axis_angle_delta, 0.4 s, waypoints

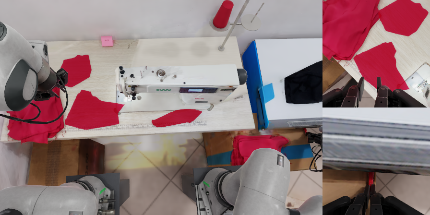R 217 -853 -97, 47 -3 -88, 5 -100 6, 7. L 369 338 258, 7 8 -99, 71 -70 0, 26. Camera 79 2 926, 31 -5 -95, -6 -100 4

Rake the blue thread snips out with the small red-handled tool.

right position: 2.0 -0.3 -0.7; rotation: 0.14 0.54 0.83 1.8; gripper: 0.0
left position: 0.0 0.0 0.0; gripper: 2.6
